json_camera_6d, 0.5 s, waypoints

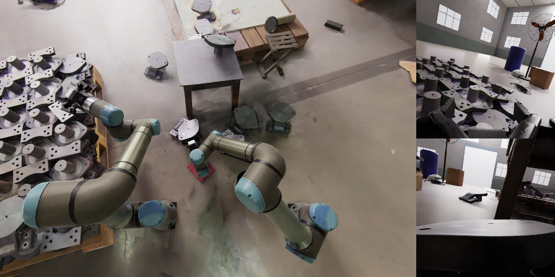R -120 -57 1191, -30 -81 51, 93 -37 -4, 50. L -635 -206 829, -86 -40 32, 46 -87 16, 88. Camera 1107, -2 -41 -91
{"right": {"position": [-0.120, -0.057, 1.191], "rotation": [-0.223, -0.463, -0.858, 0.928, -0.369, -0.043], "gripper": 0.050}, "left": {"position": [-0.635, -0.206, 0.829], "rotation": [-0.212, -0.284, -0.935, 0.463, -0.872, 0.160], "gripper": 0.088}}

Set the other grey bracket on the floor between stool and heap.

{"right": {"position": [-0.116, -0.046, 1.205], "rotation": [-0.240, -0.473, -0.847, 0.924, -0.379, -0.051], "gripper": 0.010}, "left": {"position": [-0.635, -0.206, 0.829], "rotation": [-0.212, -0.284, -0.935, 0.462, -0.872, 0.160], "gripper": 0.088}}
